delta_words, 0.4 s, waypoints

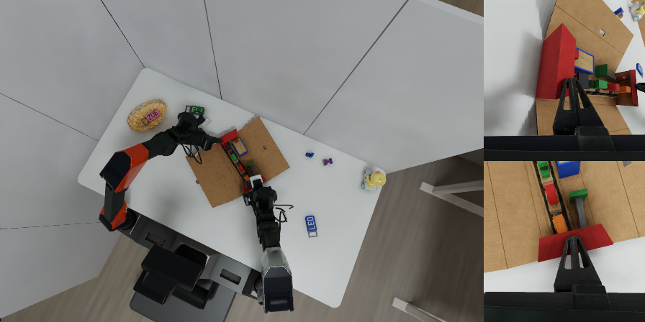R 48 1030 122, -18 70 69, 97 0 26, 0. L -90 1033 302, 82 56 7, 46 -58 -67, 0. Camera 1103, 0 98 20, 100 0 0

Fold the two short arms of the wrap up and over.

R right 6 up 15 tipnear 1 L right 2 up 16 near 4 tipleft 1
